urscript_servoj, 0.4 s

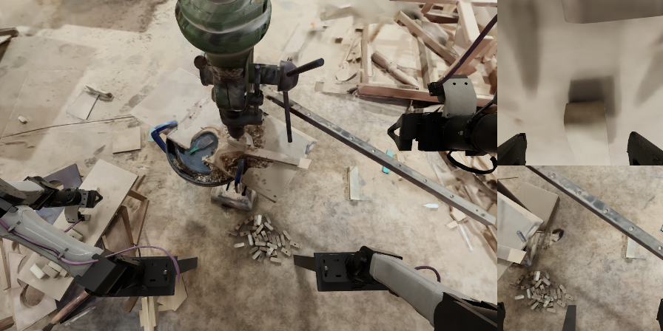R joints -13 74 91 -77 -7 -12, 280 -356 310, 50 1 -86, 1 -100 0, 90. L joints 56 155 85 -16 14 -118, 267 630 -200, 24 -8 -97, 13 99 -5, 61. Camera 58 1 718, 35 -2 -94, -2 -100 1
servoj([-0.2314, 1.2908, 1.5838, -1.3496, -0.1233, -0.2154]) # right
rq_move(0) # right
servoj([0.9757, 2.7130, 1.4851, -0.2746, 0.2486, -2.0533]) # left
rq_move(81) # left

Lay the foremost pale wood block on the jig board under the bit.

servoj([0.9745, 2.7301, 1.4893, -0.2277, 0.2236, -2.0552]) # left
rq_move(96) # left
